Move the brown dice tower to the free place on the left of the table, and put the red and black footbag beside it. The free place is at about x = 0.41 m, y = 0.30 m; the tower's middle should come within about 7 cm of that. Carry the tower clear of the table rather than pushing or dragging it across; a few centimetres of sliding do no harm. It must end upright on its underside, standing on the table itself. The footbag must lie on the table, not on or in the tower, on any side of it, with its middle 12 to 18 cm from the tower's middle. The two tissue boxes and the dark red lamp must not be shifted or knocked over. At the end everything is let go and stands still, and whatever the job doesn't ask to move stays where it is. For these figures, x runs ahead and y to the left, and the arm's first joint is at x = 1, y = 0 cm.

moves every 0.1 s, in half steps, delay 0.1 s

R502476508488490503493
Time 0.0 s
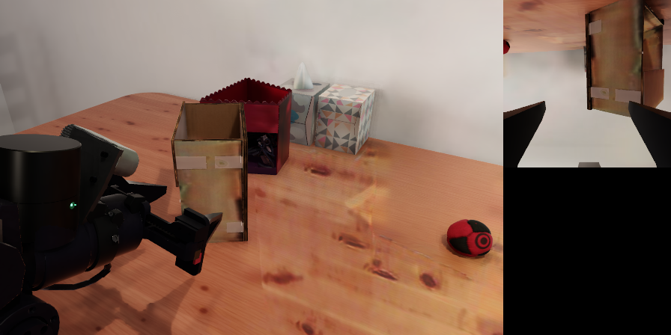C528 R482564349555528578419496559088

R506450517475478506493
R506428532474468504489
R504432540472464503492
R506450543468464506488
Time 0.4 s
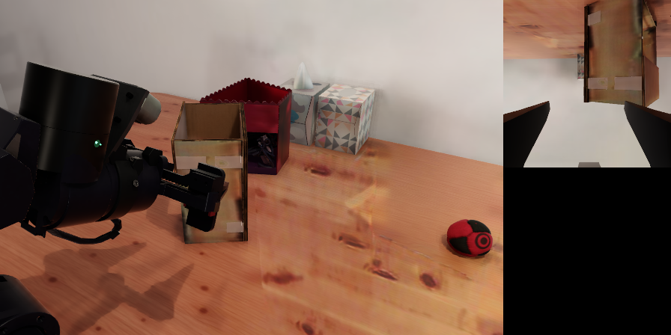C528 R485555352545543578414499550078

R509456546468466506491
R514468550468466506488
R516474553468466506492
R517486558466466507488
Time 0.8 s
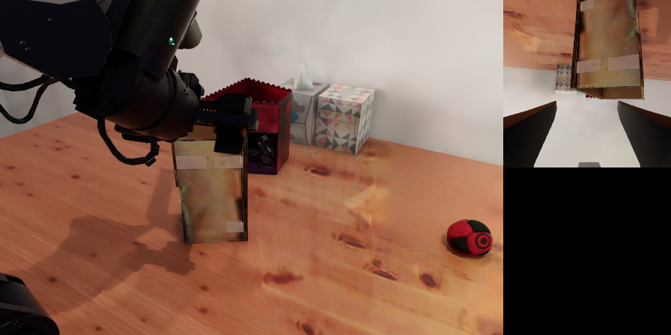C528 R488547360529559575406503534065

R518492559466466507492
R515502559468466508489
R514508553470470509492
R505510535478478506495
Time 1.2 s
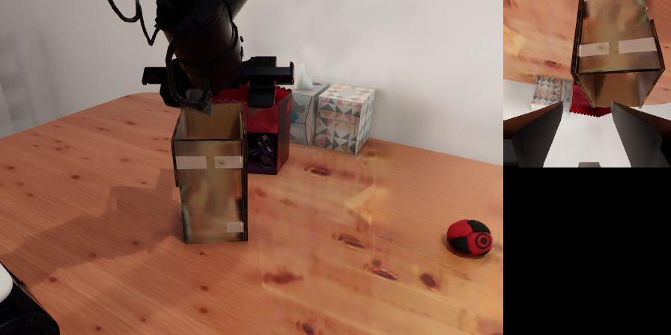C528 R494544373511576564401504513049

R502510527484482505500
R502508527486484504500
R505508527488486503500
R502508522488488503500
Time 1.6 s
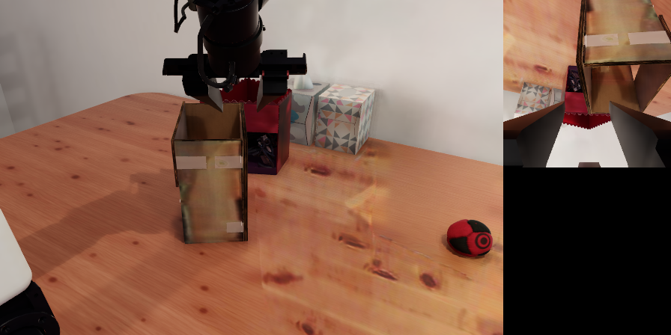C528 R496545379503583556400502502047

R503508517490490504500
R501508509492492502500
R501506509497494502500
R500506512
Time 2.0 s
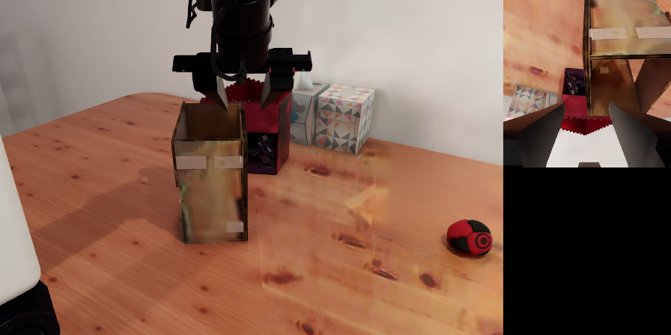C528 R497546382499585552400501498047

R501506516
R502506518
R501504513
R500502507
